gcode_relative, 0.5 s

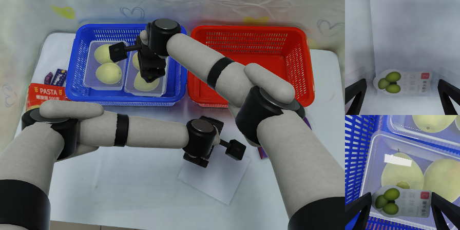R 520 115 110, -6 23 -97, 97 24 0, 72. L 314 -53 19, -1 0 -100, -93 37 1, 89. Camera 88 -14 826, 37 6 -93, 5 -100 -5

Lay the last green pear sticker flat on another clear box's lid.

T1 G91 G1 X-0.1 Y0.3 Z0.0 A0.0 B0.0 C0.0 S70.1
T2 G91 G1 X-1.3 Y0.6 Z-3.6 A0.1 B0.2 C0.0 S84.9
